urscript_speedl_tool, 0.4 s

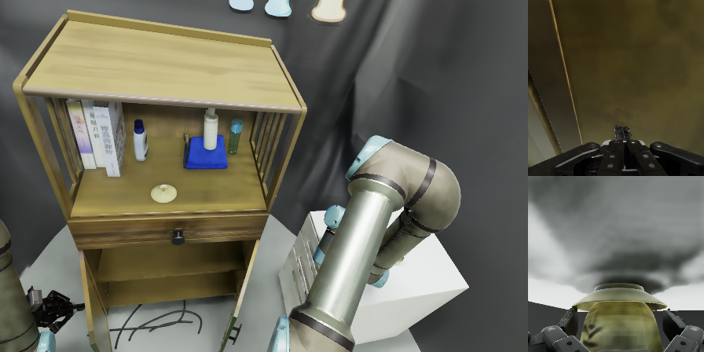R 643 820 580, 89 45 2, -3 0 100, 88. L -371 1034 373, 69 59 42, 53 -1 -85, 0. Camera 711, 14 68 72, 98 -20 0

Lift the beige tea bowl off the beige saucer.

speedl(in_tool([0.001, -0.001, 0.000, -0.01, 0.01, 0.01]), a=5) # right
rq_move(123) # right
speedl(in_tool([0.000, 0.000, 0.000, 0.00, 0.00, 0.00]), a=5) # left
rq_move(255) # left
